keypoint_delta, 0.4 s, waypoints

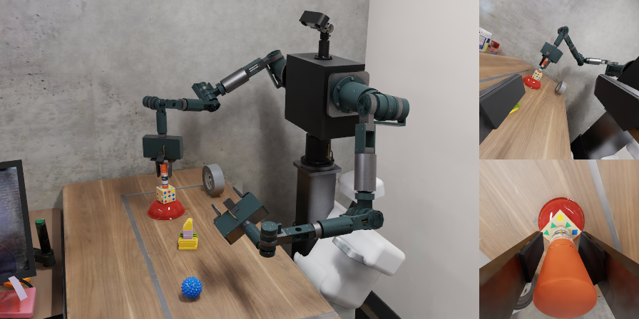R -301 742 1868, 0 100 -1, -98 0 17, 39. L -45 678 1478, -43 -14 89, 77 -57 29, 80. Camera 914, 0 34 94, 100 0 0

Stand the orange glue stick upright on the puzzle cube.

R501494500514499499484499504 L500500500496503499504498501
